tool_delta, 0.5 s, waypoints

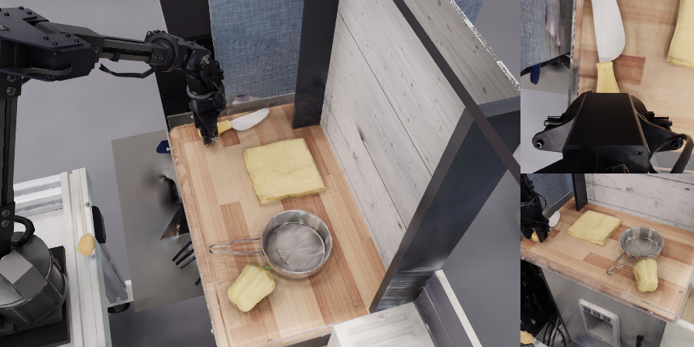R -92 657 551, -1 100 2, 39 2 -92, 35. Camera 673, 0 82 58, 100 0 0

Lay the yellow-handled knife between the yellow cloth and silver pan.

R501500504499500500501
